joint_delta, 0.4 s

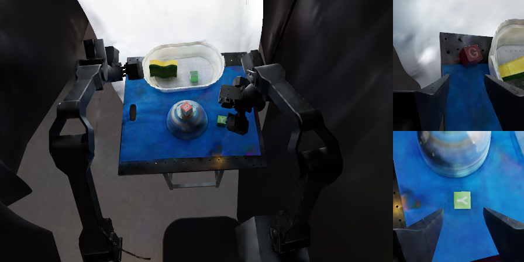R joints 8 112 86 -55 -22 -67, 387 -130 78, 9 39 -92, 97 -23 0, 51. L joints 2 134 106 -21 18 -2, 598 222 58, 63 -28 -73, -13 -96 26, 44. Camera -15 -3 817, 42 -2 -91, -6 -100 -1

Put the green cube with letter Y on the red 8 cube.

R509513482535503506501 L491499529467480453504
